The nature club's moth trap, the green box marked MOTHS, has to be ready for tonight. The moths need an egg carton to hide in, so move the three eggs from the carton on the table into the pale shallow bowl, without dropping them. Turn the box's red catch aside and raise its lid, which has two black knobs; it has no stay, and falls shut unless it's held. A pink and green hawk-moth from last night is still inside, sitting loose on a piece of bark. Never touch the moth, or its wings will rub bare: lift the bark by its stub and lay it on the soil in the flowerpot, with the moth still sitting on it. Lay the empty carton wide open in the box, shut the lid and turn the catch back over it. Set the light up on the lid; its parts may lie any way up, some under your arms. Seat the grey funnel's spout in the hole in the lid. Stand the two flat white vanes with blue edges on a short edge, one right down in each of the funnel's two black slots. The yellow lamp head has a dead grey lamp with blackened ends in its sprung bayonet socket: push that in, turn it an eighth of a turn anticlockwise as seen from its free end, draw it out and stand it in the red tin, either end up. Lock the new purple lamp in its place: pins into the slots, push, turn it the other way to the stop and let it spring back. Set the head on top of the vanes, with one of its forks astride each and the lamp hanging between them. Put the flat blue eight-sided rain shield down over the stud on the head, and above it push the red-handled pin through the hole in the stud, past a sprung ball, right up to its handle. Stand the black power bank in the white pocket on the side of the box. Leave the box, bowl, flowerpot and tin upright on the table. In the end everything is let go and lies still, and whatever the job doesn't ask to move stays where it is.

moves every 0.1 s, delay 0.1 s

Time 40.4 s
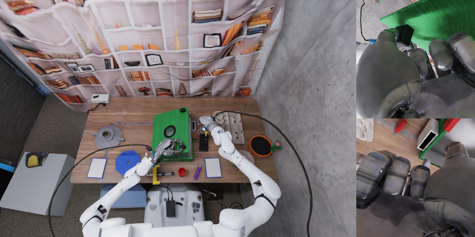C560 R538777392484599506489504401034e608730281 L507767354593536495505502600016e395758253

L471469501499500482490
L470471501499499482490
L468473502500499482490
L466475502500500481490
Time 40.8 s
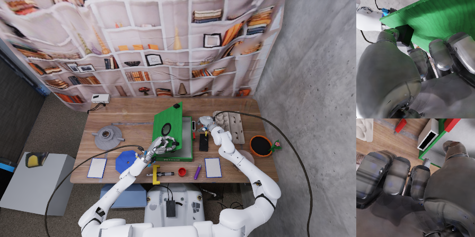C560 R538777392484599506489504401034e608730281 L495755354599511495505501600016e395759250

L464477502500500481490
L463480501499500482490
L461483501499500482490
L461485501500499482490
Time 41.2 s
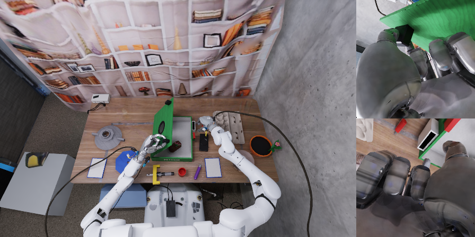C560 R538777392484599506489504401034e608730281 L479746354598483495506500600016e398761249

L467489501500499485490
L472491501500500487490
L484495500500500493490
L496498499
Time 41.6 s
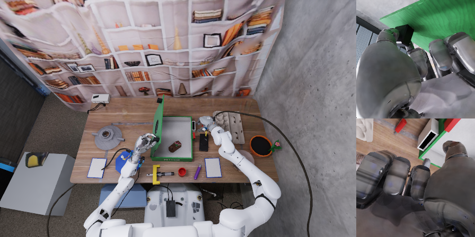C560 R538777392484599506489504401034e608730281 L468743354594466495505500600016e400763248

hold
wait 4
R489506493502494496500
R479511486504487493500
R465518477504481490500
